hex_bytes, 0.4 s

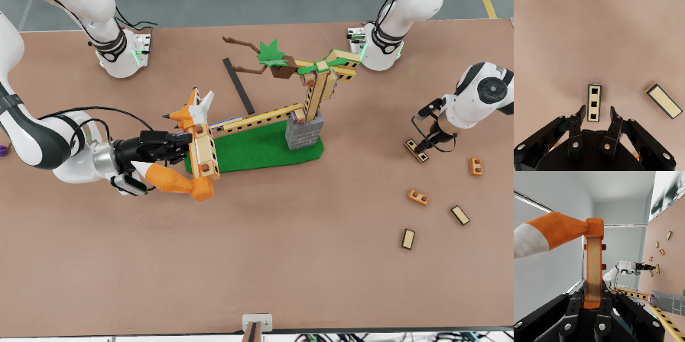R -161 620 296, 96 -27 7, 27 96 -5, 31. L 576 1004 455, 2 100 2, 83 -2 56, 55. Camera 1046, -2 94 34, 100 2 0

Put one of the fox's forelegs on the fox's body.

800800800800800800FEE7F77FF7FB7FF80780A633
